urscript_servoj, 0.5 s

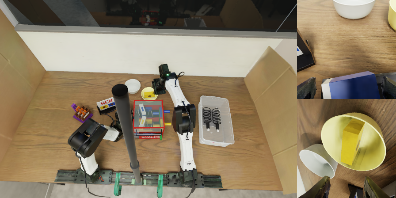R joints 14 135 127 -58 -18 89, 525 -66 124, 28 40 -87, -89 -24 -40, 38. L joints -31 103 34 37 -26 -15, 392 108 55, 87 0 -49, -1 -100 -2, 71. Camera -112 -36 1008, 54 0 -84, 3 -100 2
servoj([0.2479, 2.3560, 2.2216, -1.0129, -0.3214, 1.5456]) # right
rq_move(150) # right
servoj([-0.5425, 1.7938, 0.5848, 0.6505, -0.4543, -0.2565]) # left
rq_move(59) # left

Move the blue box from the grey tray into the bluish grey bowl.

servoj([0.2481, 2.3660, 2.2322, -1.0213, -0.3210, 1.5465]) # right
rq_move(149) # right
servoj([-0.5426, 1.7938, 0.5841, 0.6523, -0.4529, -0.2556]) # left
rq_move(216) # left
